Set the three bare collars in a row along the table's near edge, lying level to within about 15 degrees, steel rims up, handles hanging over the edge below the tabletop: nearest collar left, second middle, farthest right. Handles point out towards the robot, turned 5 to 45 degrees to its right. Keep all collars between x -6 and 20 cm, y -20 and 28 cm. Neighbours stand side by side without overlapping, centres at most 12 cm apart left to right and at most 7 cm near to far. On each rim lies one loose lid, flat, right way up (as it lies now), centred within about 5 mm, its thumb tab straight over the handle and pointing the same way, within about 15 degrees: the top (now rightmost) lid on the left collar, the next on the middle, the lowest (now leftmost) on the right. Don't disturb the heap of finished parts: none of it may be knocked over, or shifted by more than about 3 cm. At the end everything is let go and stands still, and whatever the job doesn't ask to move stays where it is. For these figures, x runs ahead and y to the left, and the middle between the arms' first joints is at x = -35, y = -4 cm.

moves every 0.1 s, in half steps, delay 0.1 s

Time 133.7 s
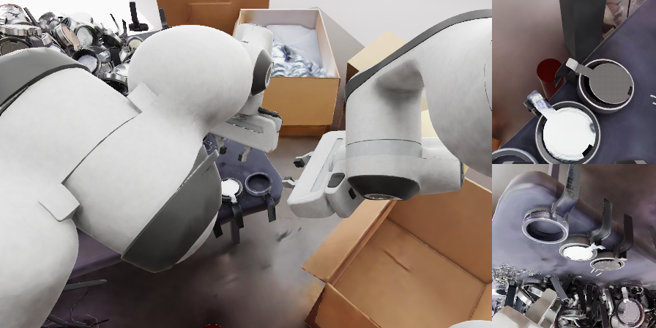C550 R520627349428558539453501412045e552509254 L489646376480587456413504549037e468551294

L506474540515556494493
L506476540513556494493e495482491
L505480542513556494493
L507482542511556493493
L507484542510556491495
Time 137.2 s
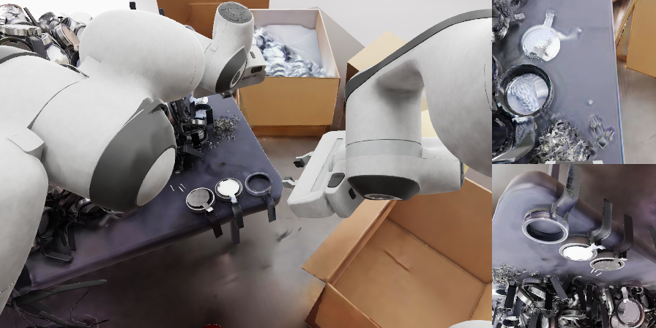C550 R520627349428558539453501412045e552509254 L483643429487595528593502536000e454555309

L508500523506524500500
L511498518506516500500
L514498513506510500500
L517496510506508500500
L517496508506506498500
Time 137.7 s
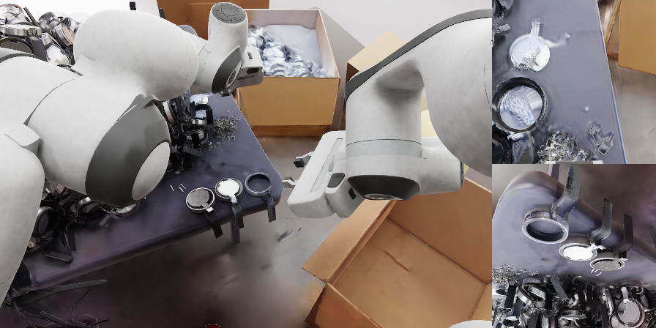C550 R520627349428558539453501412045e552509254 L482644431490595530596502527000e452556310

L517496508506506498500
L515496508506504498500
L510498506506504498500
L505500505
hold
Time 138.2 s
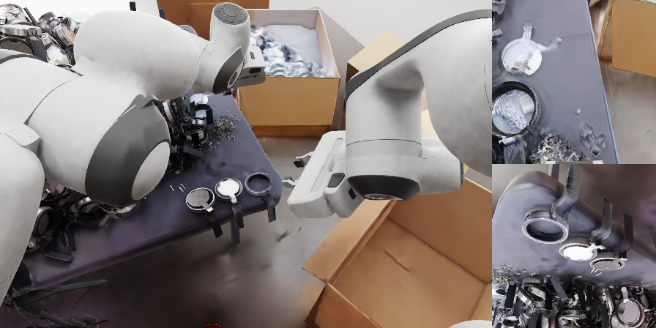C550 R520627349428558539453501412045e552509254 L484643432491594532597500525000e452556310

hold
hold
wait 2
L482512517503508512500
L465526538508518523500
L465528540508518521500
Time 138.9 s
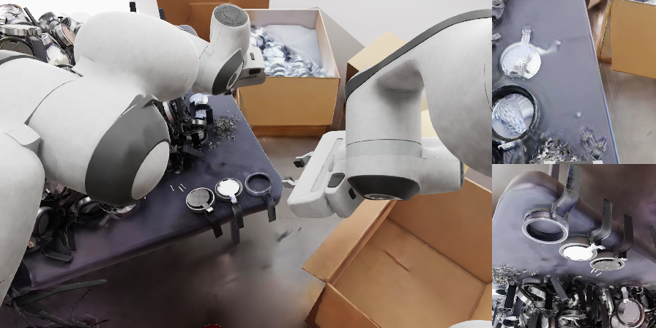C550 R520627349428558539453501412045e552509254 L483644433490594533597503522000e451558311

L458538553509520525500
L454542562510524530500
L463532553509522527500
L462534560512524528500
L459534565512526530500
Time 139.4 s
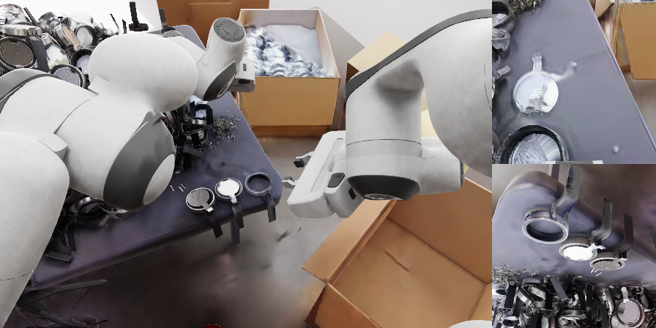C550 R520627349428558539453501412045e552509254 L474651441480590540598517510000e450567315

L467526554511522524500
L462530560511524526500
L462530560512524528500
L468524552511522524500
L473526547510518520500
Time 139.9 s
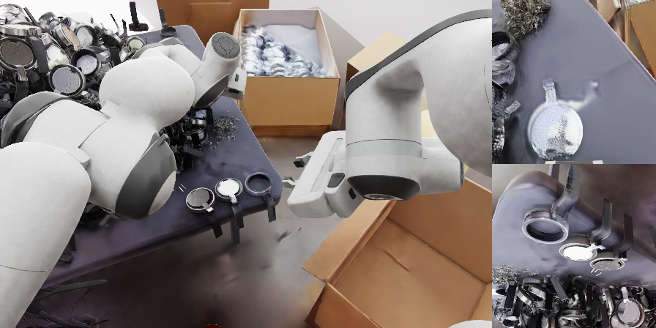C550 R520627349428558539453501412045e552509254 L466657450473583548595532497000e448579319

L477526539509514516500
L482520534508512514500
L486518526507508511500
L491516521504506507500
L494512516503504505500
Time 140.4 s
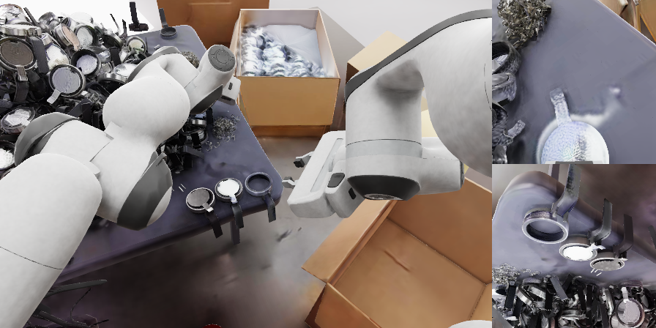C550 R520627349428558539453501412045e552509254 L461663456470580552591540492000e444590321

L495508512
L494506510
L496506507
L495506505
L497506505
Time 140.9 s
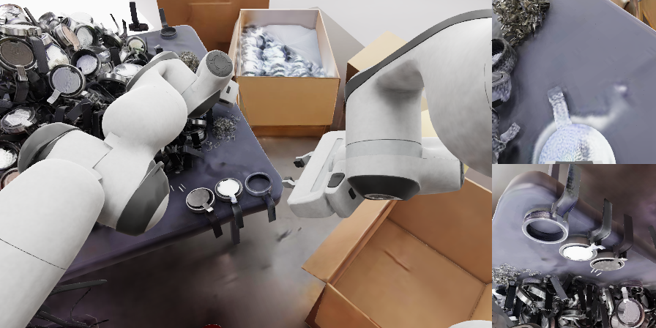C550 R520627349428558539453501412045e552509254 L459667457470579554591540492000e442595321

L499502502
L499498504
L501494504
L501492504
L501492502
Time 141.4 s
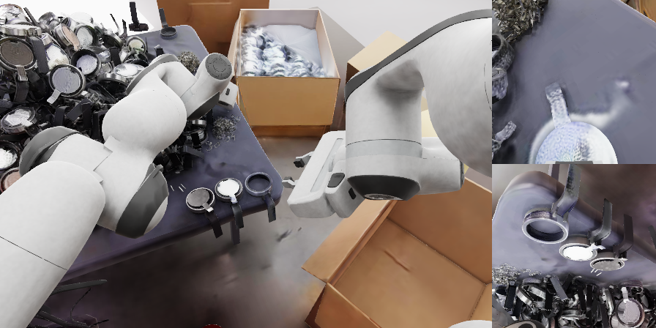C550 R520627349428558539453501412045e552509254 L459668457470579554591540492000e441597322

L501492502
L501494502
L502496499
hold
L503502497
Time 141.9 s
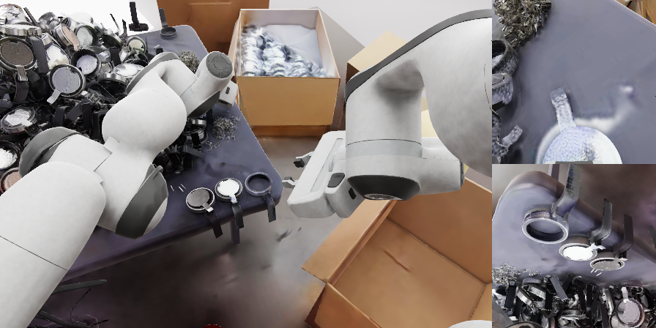C550 R520627349428558539453501412045e552509254 L459667458469578554590542491000e441597322

L503502497
hold
hold
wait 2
L496506501
L494510502501500498500
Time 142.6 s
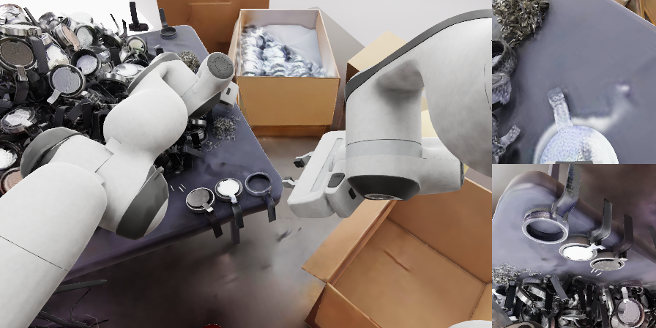C550 R520627349428558539453501412045e552509254 L459667457469578554590542491000e441598321

L496514501
L496516501
L498516501
L499516502
L501512502
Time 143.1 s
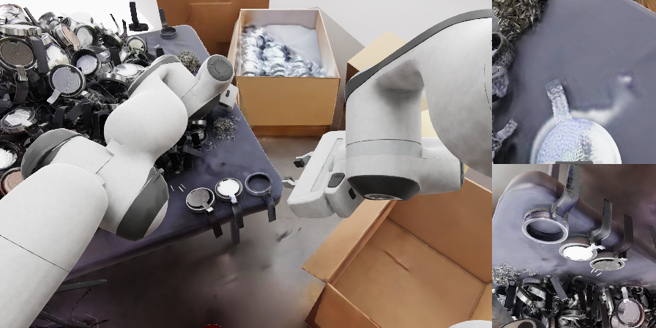C550 R520627349428558539453501412045e552509254 L458669457468578554590543491000e441598321

L501512502
L504512501
L510512499502502493500
L518512497502502491500
L528514495503500489500
L535514491503500489500
L541514489505498486500
L542514487507494486500
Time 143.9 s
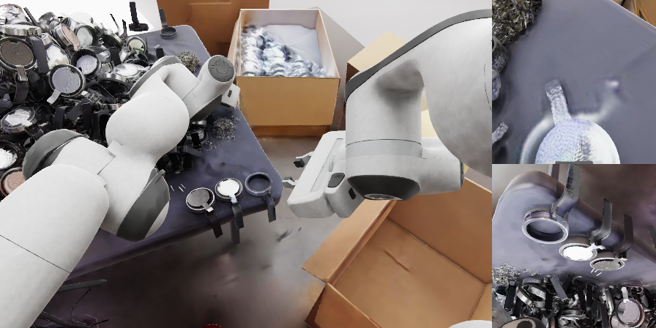C550 R520627349428558539453501412045e552509254 L462669457471578555591541491000e442599321

L540514487507494486500
L538514486505496488500
L535514482501498489500
L534514481501498489500
L534514479499498490500
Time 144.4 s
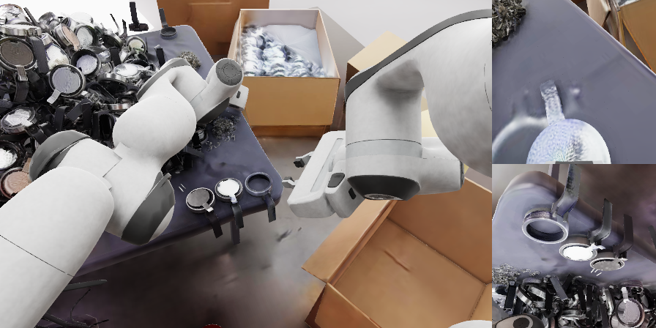C550 R520627349428558539453501412045e552509254 L468669456474578557593537492000e444599320

L533514477499498490500
L534514472497498490500
L533514470494498491500
L534514466490498492500
L534514464488498493500
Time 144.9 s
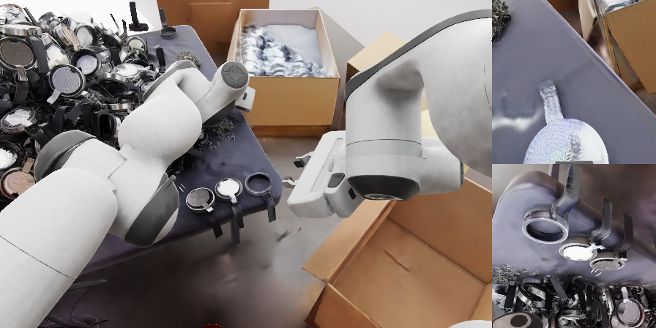C550 R520627349428558539453501412045e552509254 L474669454477578558593535491000e446598319

L533514462486496495500
L533514460487496497500
L534514458485496498500
L534514458485496498500
L534514458485496498500
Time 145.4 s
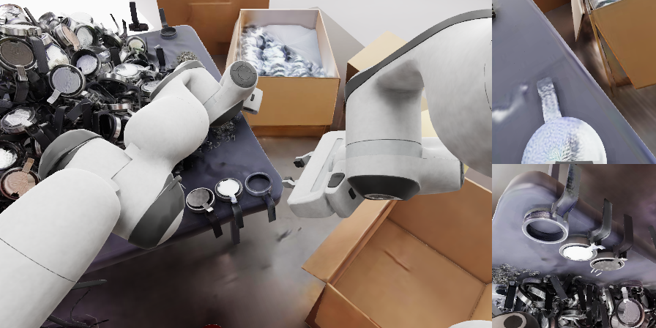C550 R520627349428558539453501412045e552509254 L480669451477580556593534490000e449597318

L532514458485496498500
L532514458487496497500
L524514465489498497500
L515514471491496496500
L506514476491496496500
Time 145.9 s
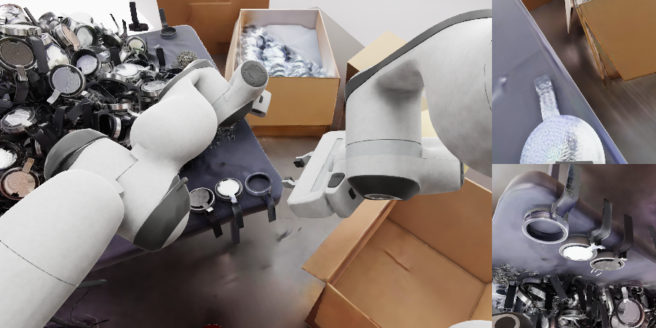C550 R520627349428558539453501412045e552509254 L485669448476581553593535489000e451596317

L502514477491496496500
L501514479491496496500
L501514479491496496500
L500492484496484486500
L495470491504472478500
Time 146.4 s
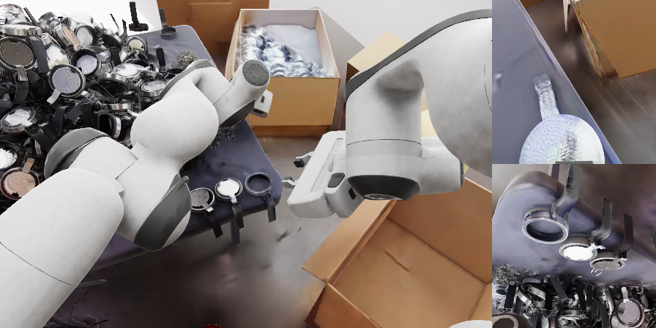C550 R520627349428558539453501412045e552509254 L486669447477583551594533489000e452594317

L494456485509466473540
L497444480511464472540e518400489
L495440472511464472540e520390482
L493440467512464474540
L492444463512466476529
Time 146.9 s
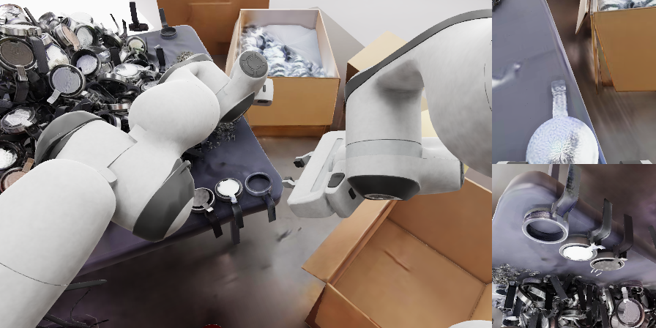C550 R520627349428558539453501412045e552509254 L488663445481584551598516510057e455584316

L492446463512466476511
L488462470510476485500
L485476481506486492500
L483488490503492497500
L482494496
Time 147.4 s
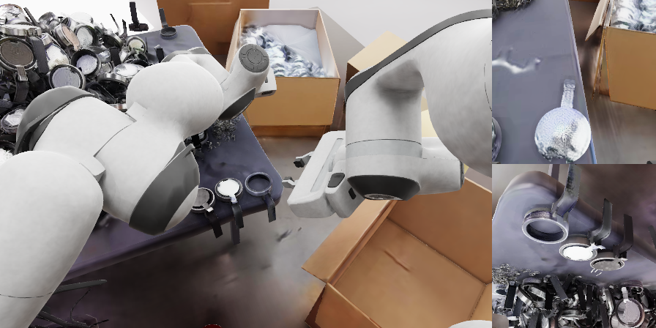C550 R520627349428558539453501412045e552509254 L489656439483584552597504526077e458572312

L486496502
L488494503
L490492503
L494492502
L498494499
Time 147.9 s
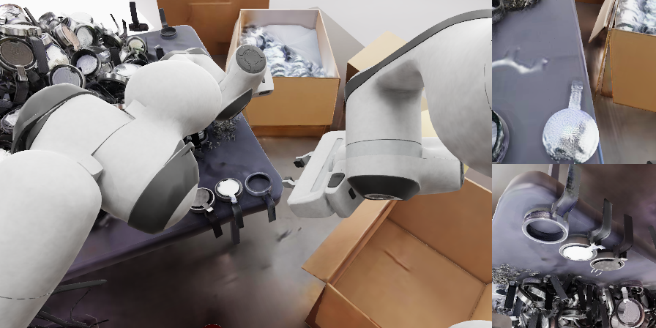C550 R520627349428558539453501412045e552509254 L487655440482583553596503528077e458571312

hold
hold
hold
hold
hold
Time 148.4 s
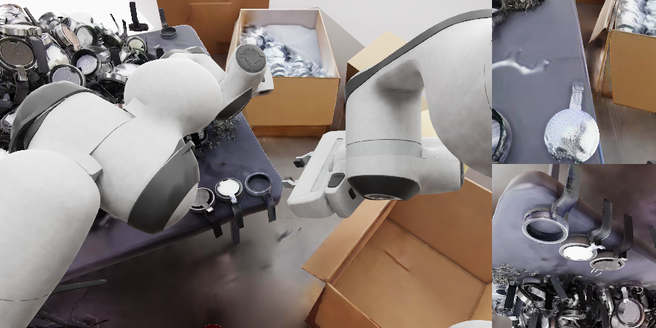C550 R520627349428558539453501412045e552509254 L487655439482583553596503528077e458571312

hold
L497514528504502501500
L493528552506502500500
L491542573509502502500
L490552587509502502500
L497552573509502502500
L503550559506504500500
L508546545504504499500
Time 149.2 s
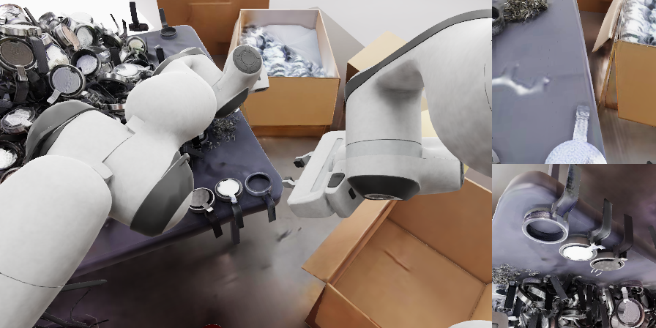C550 R520627349428558539453501412045e552509254 L484660449481580556596503529077e454583316

L509538533
L508530523
L506528513
L503528505
L501528502
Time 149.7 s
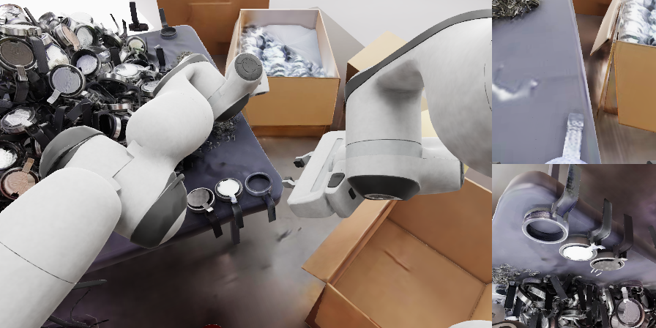C550 R520627349428558539453501412045e552509254 L485664452480579558596503528077e450595318

L501526502
L501528502
L501528502
L501528502
L501528502
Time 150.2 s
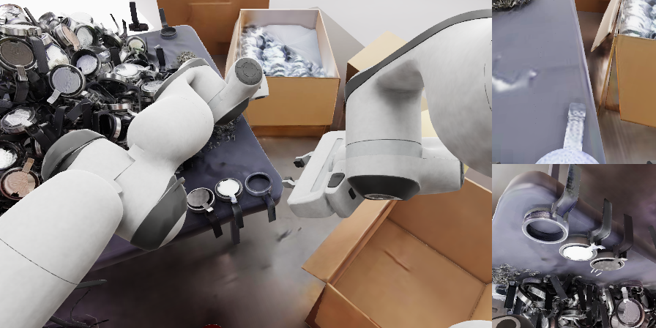C550 R520627349428558539453501412045e552509254 L484667451480580557596504528077e450597318

L501524504
L501520504
L501518504
L501518504
L501518502
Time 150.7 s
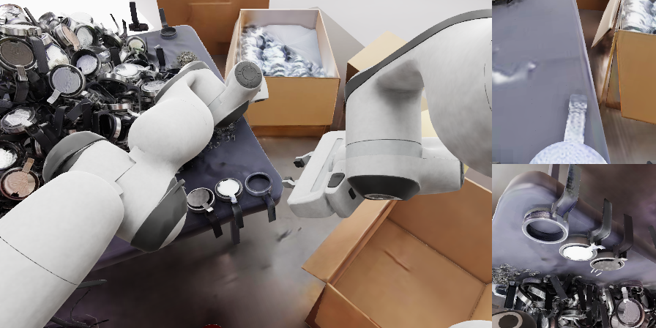C550 R520627349428558539453501412045e552509254 L484669451480580557596504528077e450598318

L499520502
L499518502
L499518502
L499516502
L499514502
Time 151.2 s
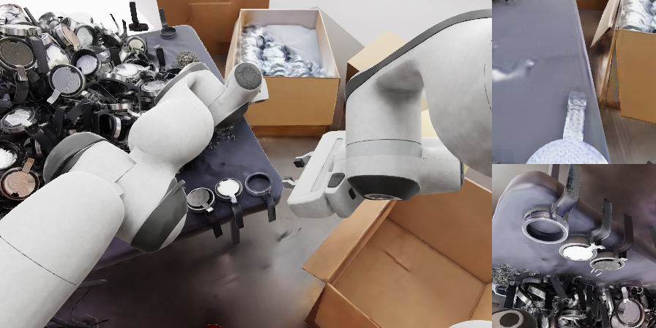C550 R520627349428558539453501412045e552509254 L484670450480580557596504527077e450598318

L499512504
L501508504
L503504503
L502502501
hold
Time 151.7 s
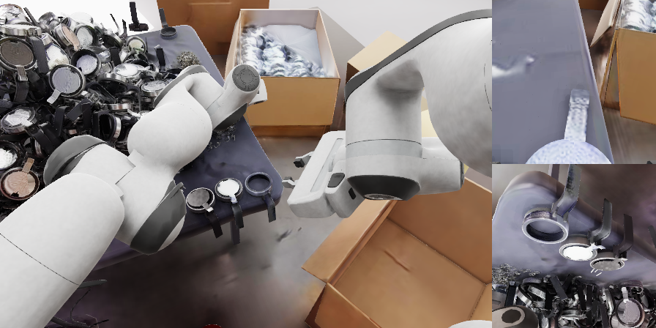C550 R520627349428558539453501412045e552509254 L484671451482580558596502528077e449600318

hold
hold
hold
L501504498501502502495
L501504498501502502495
L501504498501502502493
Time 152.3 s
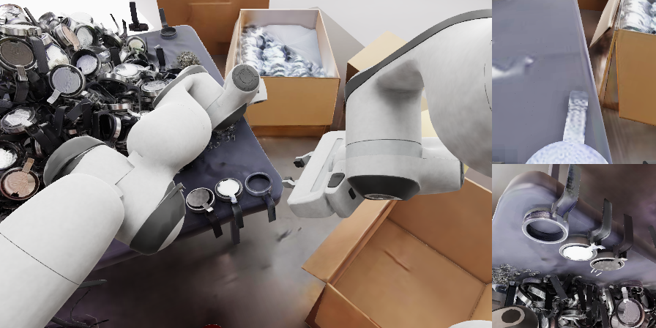C550 R520627349428558539453501412045e552509254 L484671451482580558596501528071e449600318

L501504498501502502493
L501504498501500502495
L501504498500500500493
L499504498499500502493
L499504496498500501493
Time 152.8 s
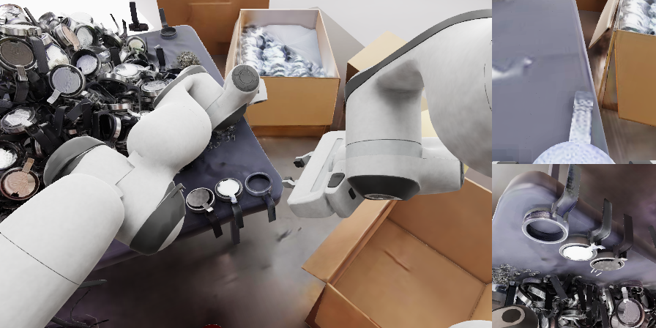C550 R520627349428558539453501412045e552509254 L484671451482579558596501527057e449600318

L499504496498500501493
L499504496498500501495
L499504496498500501495
L502478493498500501506
L504452491
L511410478498490501500
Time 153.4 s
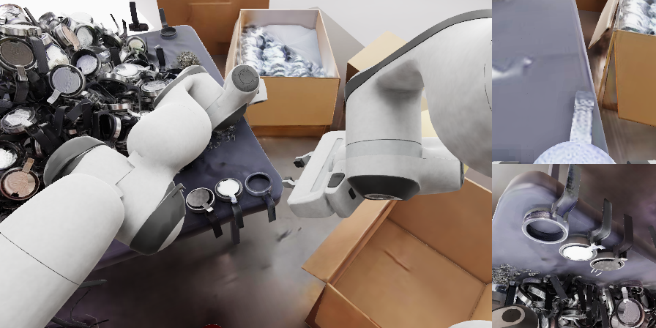C550 R520627349428558539453501412045e552509254 L484671451483579558596501527056e449599318

L515368469499478502500
L521368447496462501500
L523386423492450500500
L512424428492458500500
L510446423491456498500
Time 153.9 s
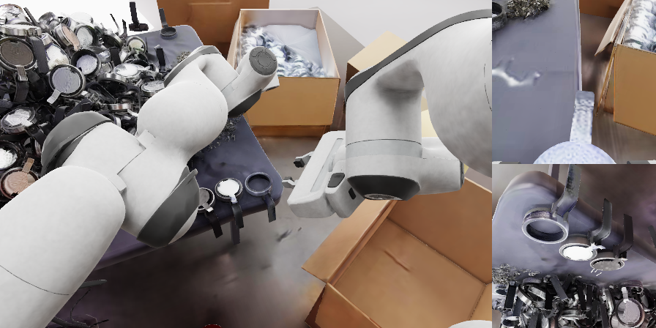C550 R520627349428558539453501412045e552509254 L491656445475580555592502539056e457585314

L505454420493450496500
L496462439495458497500
L501456435495456497500
L506452430495450495500
L508454421494444493500
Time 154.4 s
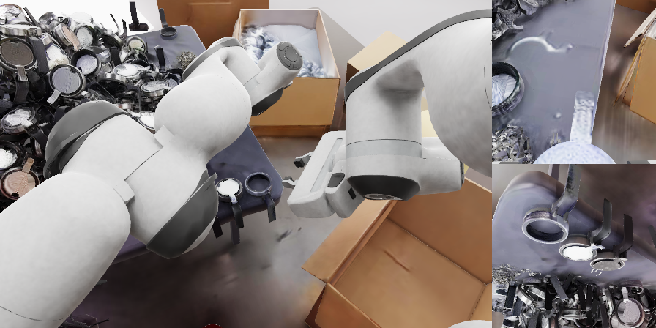C550 R520627349428558539453501412045e552509254 L496653433464583543580503560056e465576308

L513454416496440493500
L513458416498440494500
L511460416498438494500
L505464420498438494500
L504466422498438494500
